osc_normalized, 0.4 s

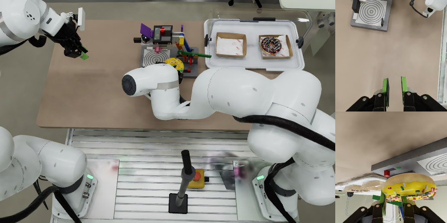R 424 -2 98, 61 -46 -65, 60 80 0, 30. L 404 356 232, -1 -42 -91, -98 -18 10, 26. Camera -208 25 1051, 42 1 -91, 2 -100 0

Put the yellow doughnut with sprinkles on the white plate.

[0.127, 0.098, -0.095, -0.003, -0.015, -0.024, 0.99, 0.000, 0.009, 0.001, -0.003, 0.002, -0.004, 0.40]
